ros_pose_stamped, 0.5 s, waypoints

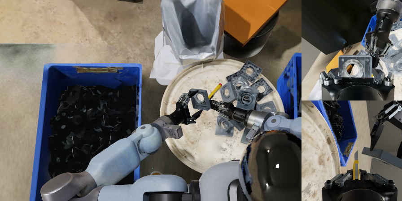R 447 28 162, 48 82 -32, 21 24 95, 16. L 429 65 230, 64 -67 -38, -69 -27 -68, 80. Camera -153 253 1718, 36 0 -93, 0 -100 0
right_pose: {position: {x: 0.4475, y: 0.0278, z: 0.1621}, orientation: {x: 0.237, y: 0.777, z: 0.567, w: 0.136}}
right_gripper: {position: 0.0156}
left_pose: {position: {x: 0.4291, y: 0.0651, z: 0.2297}, orientation: {x: -0.567, y: 0.606, z: -0.558, w: 0.002}}
left_gripper: {position: 0.0804}

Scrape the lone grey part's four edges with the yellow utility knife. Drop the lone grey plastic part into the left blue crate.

right_pose: {position: {x: 0.4639, y: 0.0394, z: 0.1671}, orientation: {x: 0.238, y: 0.778, z: 0.565, w: 0.137}}
right_gripper: {position: 0.0000}
left_pose: {position: {x: 0.4297, y: 0.0644, z: 0.2315}, orientation: {x: -0.469, y: 0.683, z: -0.554, w: 0.083}}
left_gripper: {position: 0.0400}
